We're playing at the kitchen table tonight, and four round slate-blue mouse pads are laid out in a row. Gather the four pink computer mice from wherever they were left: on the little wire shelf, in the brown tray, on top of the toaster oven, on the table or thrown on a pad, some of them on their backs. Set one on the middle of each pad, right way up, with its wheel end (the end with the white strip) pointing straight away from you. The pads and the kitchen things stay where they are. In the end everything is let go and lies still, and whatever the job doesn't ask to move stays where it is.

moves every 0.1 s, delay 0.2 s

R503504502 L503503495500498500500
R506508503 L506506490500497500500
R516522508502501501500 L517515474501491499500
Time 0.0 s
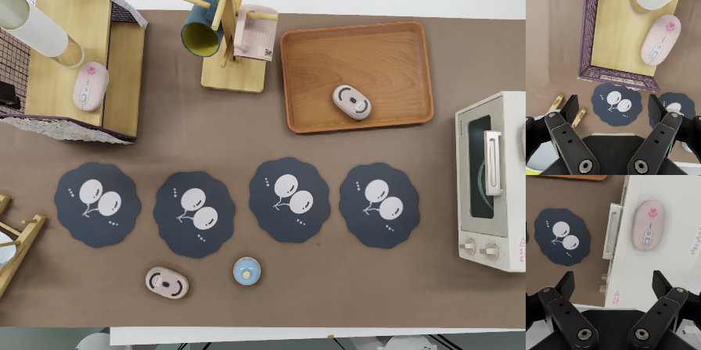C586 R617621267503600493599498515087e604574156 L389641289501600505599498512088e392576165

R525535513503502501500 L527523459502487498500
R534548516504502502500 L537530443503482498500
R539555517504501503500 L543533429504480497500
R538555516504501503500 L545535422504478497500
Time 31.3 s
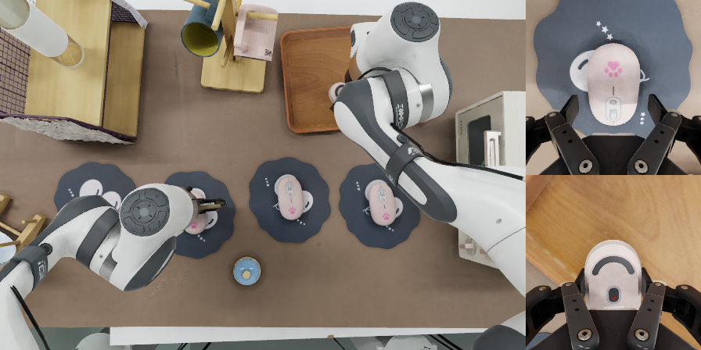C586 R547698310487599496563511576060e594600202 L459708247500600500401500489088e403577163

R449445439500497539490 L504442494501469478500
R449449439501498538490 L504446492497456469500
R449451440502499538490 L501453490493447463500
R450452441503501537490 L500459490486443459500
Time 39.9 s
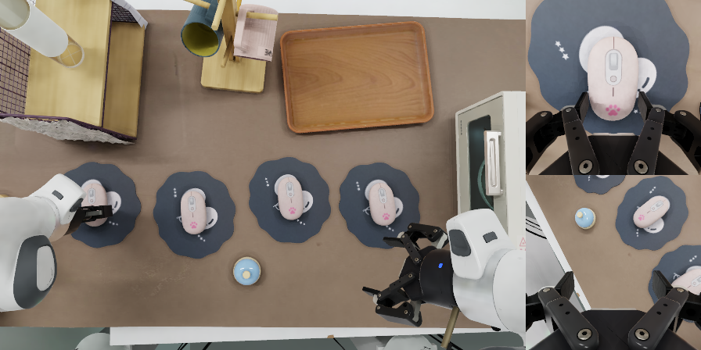C586 R547644223458591495549527583088e575587106 L400708243502600502599497512079e402574145

L500492499
L501476497
L501460495
L502444481
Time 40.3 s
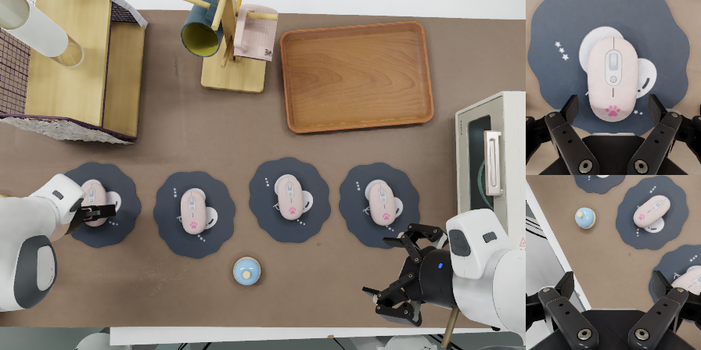C586 R547644222458591495549527583088e575587106 L400707243502600502599497512088e402574142

L503433468499499501500
L506433452
L511437442500500501500
L513452448
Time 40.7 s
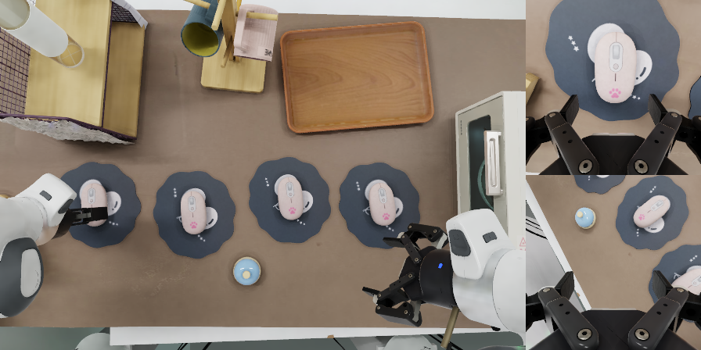C586 R547644222458591495549527583088e575587106 L399692237499600499599501512088e406577129

L513467456
L511483470502500497500
L511492480501500496500
L511497487501500495500
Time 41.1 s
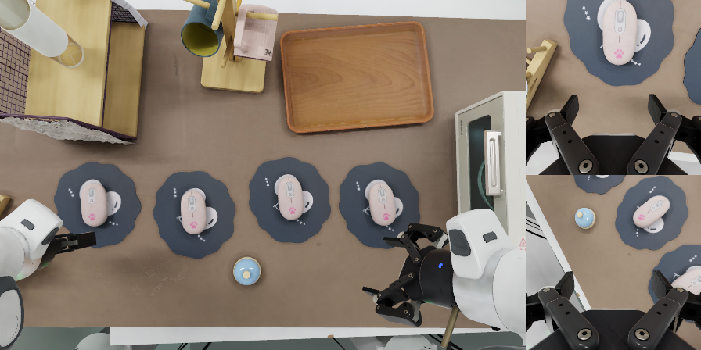C586 R547644223458591495549527583088e575587106 L400682227496600499599504512088e410581115

L512498490500500494500
L512497491500500494500
L513496492501500494500
L510496492501501496500
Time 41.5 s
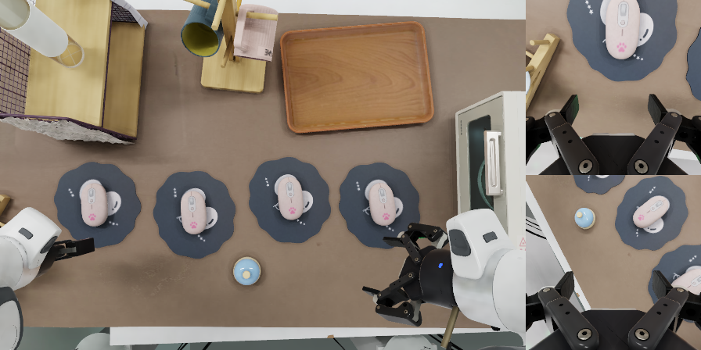C586 R547644223458591495549527583088e575587106 L400682226497600499599503513088e410582111

L507496493501501497500
L503497495
L500498497
hold
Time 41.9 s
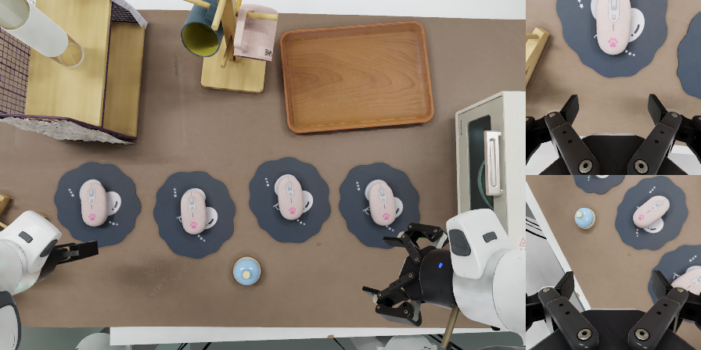C586 R547644223458591495549527583088e575587106 L403681224500600500599500513088e409583109

hold
L499501501
L499501502
L499501502
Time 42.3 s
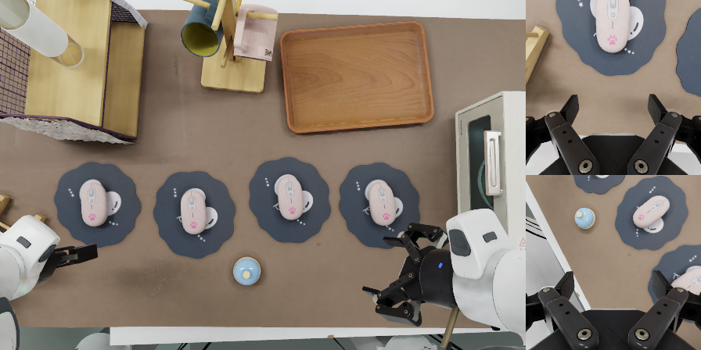C586 R547644223458591495549527583088e575587106 L403681224500600500599499512088e409584107

L499501502
L499501502
L499501502
L499501502
L499501502
L499501502
L499501502
L499501502
L499501502
L500501502
L501501502
L501500502
L501499502
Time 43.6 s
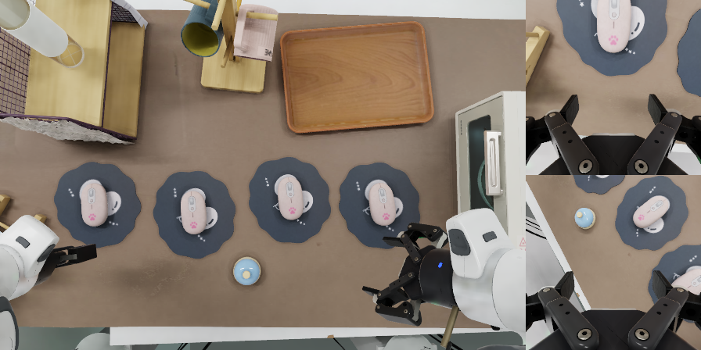C586 R547644223458591495549527583088e575586106 L402681224501600500599499513088e410584108

L501499502
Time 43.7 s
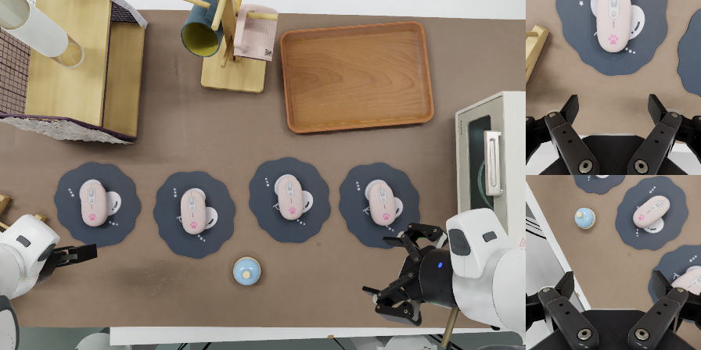C586 R547644223458591495549527583088e575586106 L402682224501600500599499513088e409584108

done
